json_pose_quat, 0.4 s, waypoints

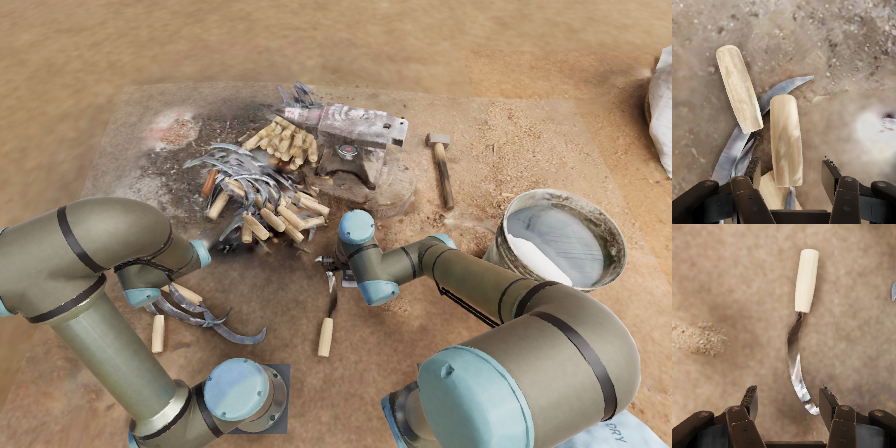R 320 22 256, 10 7 -99, 1 100 7, 58. L 403 641 116, 25 14 -96, 54 -84 2, 58. Camera -87 48 1197, 52 0 -86, -1 -100 0
{"right": {"position": [0.320, 0.022, 0.256], "rotation": [0.048, 0.007, 0.998, 0.036], "gripper": 0.058}, "left": {"position": [0.403, 0.641, 0.116], "rotation": [0.030, -0.948, -0.283, -0.141], "gripper": 0.058}}

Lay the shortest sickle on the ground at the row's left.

{"right": {"position": [0.320, 0.022, 0.255]}, "left": {"position": [0.415, 0.650, 0.061], "rotation": [0.006, -0.935, -0.325, -0.143]}}
